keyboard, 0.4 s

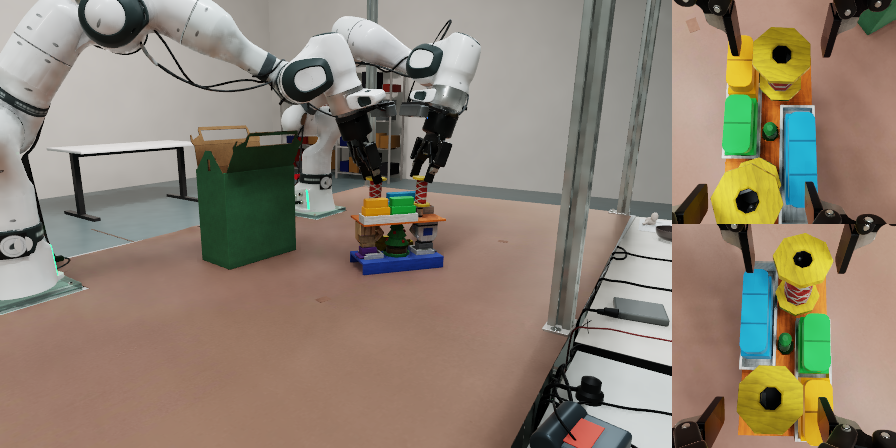R 90 174 1164, 33 94 9, 27 0 -96, 74. L 213 173 1180, -30 95 -8, -28 -1 96, 75. Camera 397, 0 24 97, 100 0 0

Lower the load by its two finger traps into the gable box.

L> x1
